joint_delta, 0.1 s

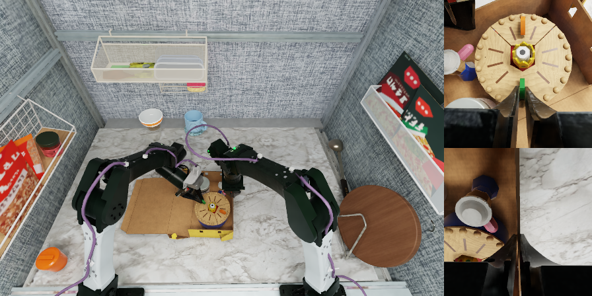R joints 37 117 92 -56 12 38, 328 -74 69, 26 -7 -96, -5 -100 6, 4. L joints -23 122 88 -64 60 100, 301 45 75, -39 -77 -50, -89 46 -1, 7. Camera -76 -17 806, 65 -2 -76, -2 -100 1

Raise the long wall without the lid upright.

R500500500500500500496 L500488484499498501493
